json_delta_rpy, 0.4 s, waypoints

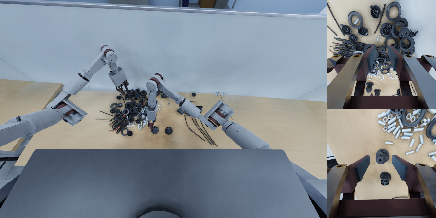R 372 61 91, -18 5 -98, 97 -18 -18, 52. L 604 270 136, 0 0 -100, 84 -54 0, 29. Base. Head 0 60. Camera 117 -2 744, 49 -1 -87, 0 -100 1

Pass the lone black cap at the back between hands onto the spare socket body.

{"right": {"position": {"x": 1.9, "y": -1.9, "z": 6.6}, "rotation": {"roll": -0.5, "pitch": -0.2, "yaw": -0.9}}, "left": {"position": {"x": -0.1, "y": 0.0, "z": -0.1}, "grip": 0.39}, "head": {"pan": 0.0, "tilt": -0.1}}
